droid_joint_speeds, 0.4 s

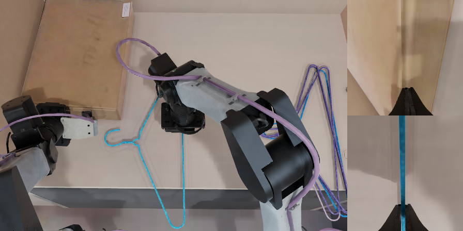R joints 33 120 80 -52 0 32, 307 -7 44, -3 -2 -100, 2 -100 2, 4. L joints 22 87 26 16 18 107, 337 289 83, 74 -3 -67, -67 3 -74, 0. Camera 18 15 836, 38 0 -93, 1 -100 0

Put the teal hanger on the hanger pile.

[-0.34, -0.13, -0.16, 0.03, 0.00, -0.29, 1.00, 0.00, 0.00, 0.00, 0.00, 0.00, 0.00, 1.00]
